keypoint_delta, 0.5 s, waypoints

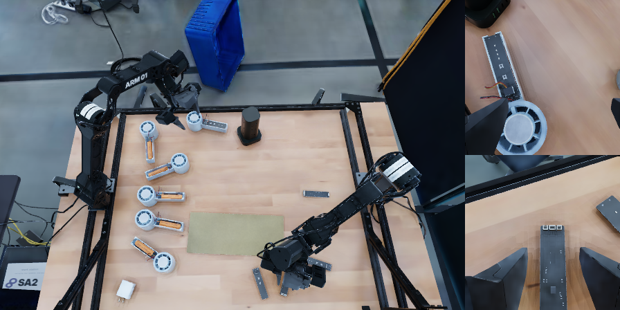R 160 1013 39, -19 79 -59, -95 1 31, 39. L -155 925 573, 42 84 -33, -56 -5 -83, 79. Camera 1035, 0 91 42, 100 0 0

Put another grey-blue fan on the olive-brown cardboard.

R498508495467500512533500491 L491494336472510503437535528
